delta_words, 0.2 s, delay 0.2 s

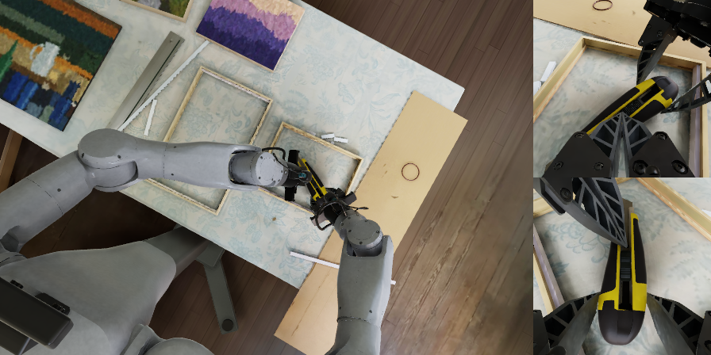R 164 944 -2, -31 82 48, 85 1 53, 47. L 127 927 45, 64 76 -4, -9 2 -100, 0. Camera 960, 0 100 5, 100 0 0

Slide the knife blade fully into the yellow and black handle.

R close 45 L right 5 down 1 near 18 tipnear 1 cw 1
